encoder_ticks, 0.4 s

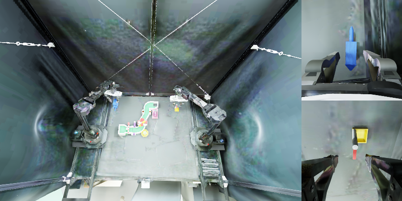R joints -56 10 12 6 76 32, 275 -248 108, -17 0 -99, 1 -100 0, 43. L joints 69 14 8 -5 83 -15, 311 328 105, -30 3 -95, 11 99 0, 51. Camera -234 9 1226, 45 -1 -90, 2 -100 2
1408,2160,2185,2122,2911,2417,43,2830,2204,2143,1992,2991,1878,51

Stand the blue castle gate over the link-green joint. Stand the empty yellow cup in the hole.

1413,2171,2207,2123,2879,2413,44,2825,2215,2164,1990,2966,1887,50
